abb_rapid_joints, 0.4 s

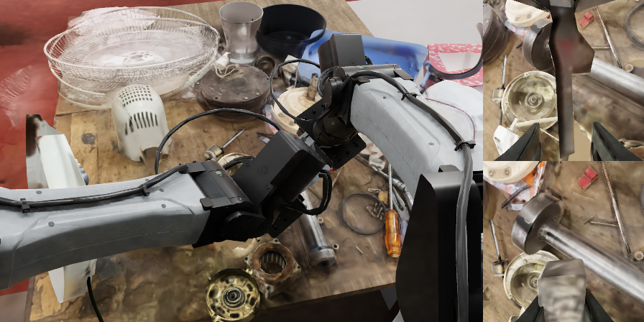R joints 3 90 74 -46 -2 57, 386 -204 171, 47 6 -88, -71 -58 -41, 22. L joints -60 99 73 -22 -28 6, 301 -124 172, 71 -27 -65, -63 -65 -42, 35. Camera -99 -53 681, 67 -3 -74, -4 -100 0
T_ROB_R: MoveAbsJ [3.0,90.0,74.4,-46.3,-2.0,57.5], vmax, fine, tool0;
T_ROB_R: g_MoveTo 22.3;
T_ROB_L: MoveAbsJ [-59.6,99.4,73.4,-22.0,-28.5,6.0], vmax, fine, tool0;
T_ROB_L: g_MoveTo 35.3;

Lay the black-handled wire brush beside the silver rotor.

T_ROB_R: MoveAbsJ [3.0,90.1,74.4,-46.3,-2.0,57.5], vmax, fine, tool0;
T_ROB_R: g_MoveTo 0.0;
T_ROB_L: MoveAbsJ [-58.5,102.9,75.1,-20.2,-27.9,6.2], vmax, fine, tool0;
T_ROB_L: g_MoveTo 35.6;
